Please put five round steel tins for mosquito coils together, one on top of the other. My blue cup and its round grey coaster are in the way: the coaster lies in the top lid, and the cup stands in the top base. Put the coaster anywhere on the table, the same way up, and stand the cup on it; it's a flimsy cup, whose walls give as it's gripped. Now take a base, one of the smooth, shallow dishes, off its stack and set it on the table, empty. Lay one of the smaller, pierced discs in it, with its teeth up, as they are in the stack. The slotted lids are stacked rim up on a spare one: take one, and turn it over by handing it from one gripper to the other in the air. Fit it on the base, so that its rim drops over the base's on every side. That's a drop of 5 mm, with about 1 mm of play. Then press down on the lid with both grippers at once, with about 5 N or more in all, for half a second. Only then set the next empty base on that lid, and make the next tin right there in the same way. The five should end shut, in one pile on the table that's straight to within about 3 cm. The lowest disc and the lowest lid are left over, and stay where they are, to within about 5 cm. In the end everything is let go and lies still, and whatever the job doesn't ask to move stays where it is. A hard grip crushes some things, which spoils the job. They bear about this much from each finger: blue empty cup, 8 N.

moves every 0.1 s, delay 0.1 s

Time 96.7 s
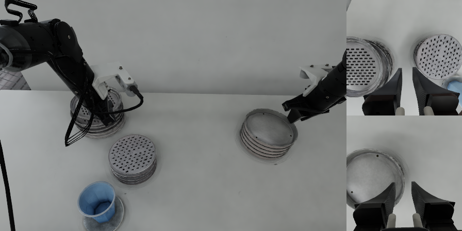C545 R588603346494597523598501521027 L459596337520597514554501416017

R500509504
R500509503
R500510502
R500510502
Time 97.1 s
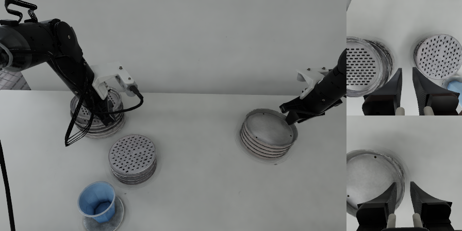C545 R588606346494597523598501521026 L459596337520597514554501416017

R500508502
R500505502
R500503502
R500501502
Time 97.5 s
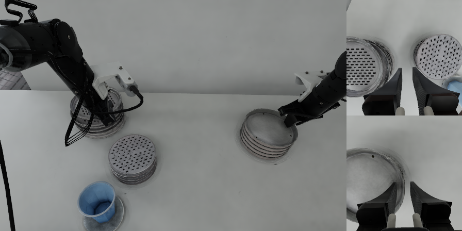C545 R588608346494597523598501521026 L459596337520597514554501416017

R500501502
R500501502
hold
hold
hold
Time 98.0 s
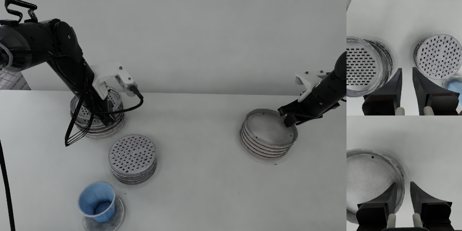C545 R588608347494597524598501521026 L459596337521597514554501416017

hold
hold
hold
R500500500500500500474
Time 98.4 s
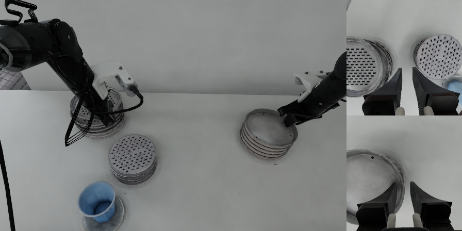C545 R588608347494597524598501521026 L459596337520597514554501416017

R500500500500500500474
R500500500500500500487
hold
hold
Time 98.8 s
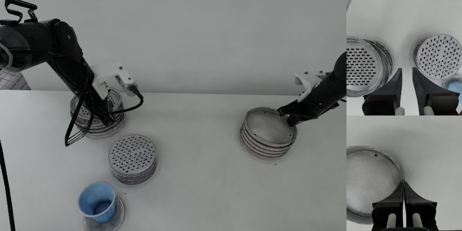C545 R587608347494597524598501521002 L459596337521597514554501416017

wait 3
R500493499
R500486499
R483475502502496500498
R466464505504492500498
R455467507505489499498
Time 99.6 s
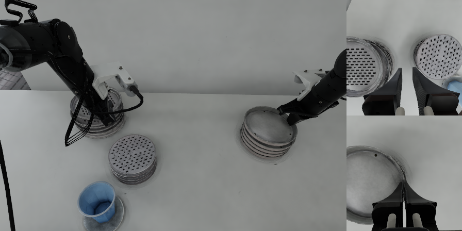C545 R581603348493596525596500527002 L459596337521597514554501416017

R454476507504489500498
R457485506503490500498
R472490504502493500498
R472493505502494499498
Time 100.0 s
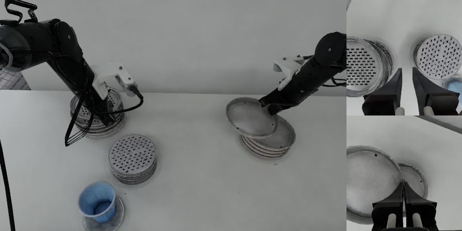C545 R568599350489595528593499538002 L459596337521597514554501416017

R468494506502493499498
R461494508502491500498
R471494506501493500498
R472498506501493500498
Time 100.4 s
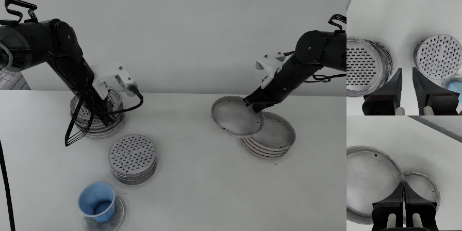C545 R557599352487595528589499546002 L459596337521597514554501416017

R469501507501493499498
R462503508501492499498
R471500506501494500498
R474505505500494500498
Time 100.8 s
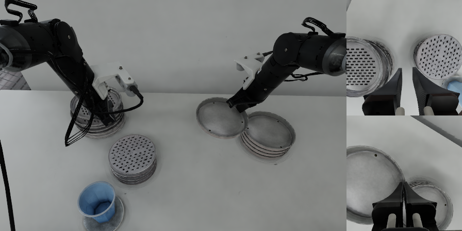C545 R546602353484595526584499554002 L459596337521597514554501416017

R474511506499495499498
R471515507499494499498
R476510505499495499498
R482508504499496499498
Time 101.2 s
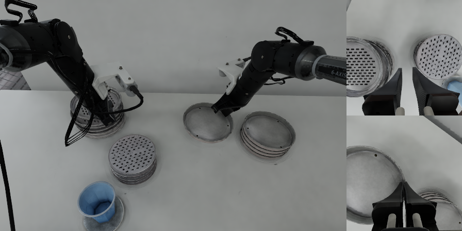C545 R538609355484596523581500559002 L459596337521597514554501416017

R487505504
R490505504500498499498
R491504504
R492501505501498500498
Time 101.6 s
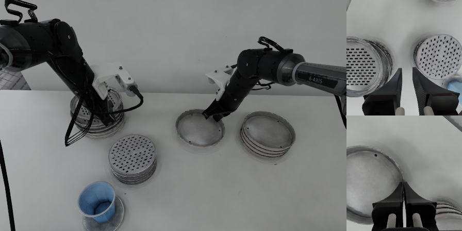C545 R534614355484597520579501561002 L459596337521597514554501416017

R493498504
R493496505502499500498
R494495505
R494494506502499500498
